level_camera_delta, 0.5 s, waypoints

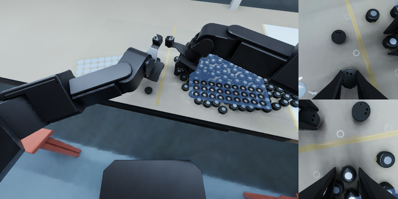R 119 405 371, -32 94 15, 40 -1 92, 39. L 17 400 355, 28 81 51, 88 0 -48, 24. Base. Camera 422, 0 87 50, 100 0 0

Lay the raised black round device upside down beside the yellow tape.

R501501502500501500502 L500505500500500500489 B500500500
